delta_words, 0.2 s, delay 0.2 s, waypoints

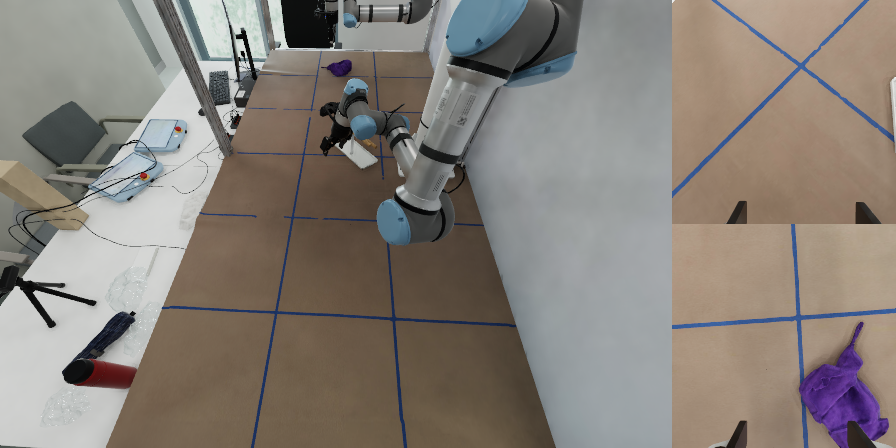R -25 725 1849, 1 100 -8, 12 7 99, 88. L -20 758 901, -27 95 13, 75 12 65, 87. Camera 917, -1 82 57, 100 1 0

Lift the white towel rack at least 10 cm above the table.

L right 113 up 31 away 127 tipaway 10 cw 5
